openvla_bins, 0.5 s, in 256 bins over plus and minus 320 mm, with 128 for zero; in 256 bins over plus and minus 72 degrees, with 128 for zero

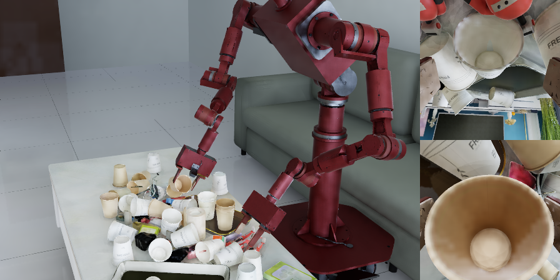R -105 172 1982, -48 85 21, -85 -40 -34, 72. L 117 318 1643, -58 82 -2, 50 33 -80, 74. Camera 955, 0 -94 -34

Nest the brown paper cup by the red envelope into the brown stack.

128 120 125 128 128 128 242 128 128 128 128 128 128 255
